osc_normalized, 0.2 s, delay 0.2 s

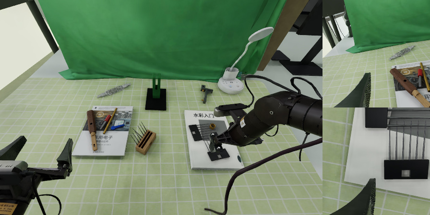R 243 -190 92, 13 7 -99, 22 -97 -4, 100. L 183 315 182, 99 8 -8, 6 -98 -18, 100. Camera 13 38 515, 67 -2 -74, 1 -100 4

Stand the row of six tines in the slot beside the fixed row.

[0.006, 0.003, -0.006, 0.002, 0.005, -0.004, -1.00, 0.000, 0.000, 0.000, 0.000, 0.000, 0.000, -1.00]
